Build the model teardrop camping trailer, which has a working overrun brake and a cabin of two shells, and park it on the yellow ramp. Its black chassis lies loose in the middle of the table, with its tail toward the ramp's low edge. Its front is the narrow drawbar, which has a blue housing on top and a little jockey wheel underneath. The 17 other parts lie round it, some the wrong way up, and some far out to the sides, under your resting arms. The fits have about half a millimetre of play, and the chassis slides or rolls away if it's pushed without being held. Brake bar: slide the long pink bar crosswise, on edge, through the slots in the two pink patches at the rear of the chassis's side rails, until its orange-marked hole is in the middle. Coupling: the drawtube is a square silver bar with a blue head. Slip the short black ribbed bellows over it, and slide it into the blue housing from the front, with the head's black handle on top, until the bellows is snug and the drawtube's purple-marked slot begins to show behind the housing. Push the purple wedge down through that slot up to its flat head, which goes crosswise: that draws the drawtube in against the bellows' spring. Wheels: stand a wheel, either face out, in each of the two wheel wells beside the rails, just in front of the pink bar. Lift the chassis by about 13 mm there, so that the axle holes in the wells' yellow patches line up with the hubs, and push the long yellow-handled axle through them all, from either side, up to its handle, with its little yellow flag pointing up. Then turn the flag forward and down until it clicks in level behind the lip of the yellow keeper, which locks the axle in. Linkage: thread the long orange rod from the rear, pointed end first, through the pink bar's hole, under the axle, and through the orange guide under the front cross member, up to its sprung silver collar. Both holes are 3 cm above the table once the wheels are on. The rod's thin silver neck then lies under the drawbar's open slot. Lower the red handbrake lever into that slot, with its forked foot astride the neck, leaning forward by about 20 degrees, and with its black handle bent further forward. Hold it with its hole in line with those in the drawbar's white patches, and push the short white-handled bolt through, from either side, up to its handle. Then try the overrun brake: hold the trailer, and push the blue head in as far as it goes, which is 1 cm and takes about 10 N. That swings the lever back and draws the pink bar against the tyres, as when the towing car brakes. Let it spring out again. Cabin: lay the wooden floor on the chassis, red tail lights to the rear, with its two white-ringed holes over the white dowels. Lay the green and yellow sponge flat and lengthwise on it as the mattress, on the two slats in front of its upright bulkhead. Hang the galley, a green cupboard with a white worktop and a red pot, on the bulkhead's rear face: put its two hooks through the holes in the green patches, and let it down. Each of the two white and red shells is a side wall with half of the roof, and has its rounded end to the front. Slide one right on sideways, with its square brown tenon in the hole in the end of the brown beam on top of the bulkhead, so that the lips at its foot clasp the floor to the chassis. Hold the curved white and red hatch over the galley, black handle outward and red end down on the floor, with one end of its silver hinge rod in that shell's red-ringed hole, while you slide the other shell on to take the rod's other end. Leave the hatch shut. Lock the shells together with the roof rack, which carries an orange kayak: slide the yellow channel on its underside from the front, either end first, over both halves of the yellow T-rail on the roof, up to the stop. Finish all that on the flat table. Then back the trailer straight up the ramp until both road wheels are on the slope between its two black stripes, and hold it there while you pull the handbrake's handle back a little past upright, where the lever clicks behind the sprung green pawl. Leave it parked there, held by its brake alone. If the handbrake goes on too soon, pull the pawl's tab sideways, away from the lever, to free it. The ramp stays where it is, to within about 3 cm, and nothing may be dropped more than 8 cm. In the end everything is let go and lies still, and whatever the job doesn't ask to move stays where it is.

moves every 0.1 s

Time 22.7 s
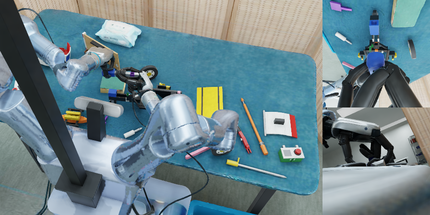C554 R462720450416455531514537592032e542685362 L453721450551585490513503599023e399653428

R507503496
R514504494e510492501
R519504492e514490500
R525498490503497491500
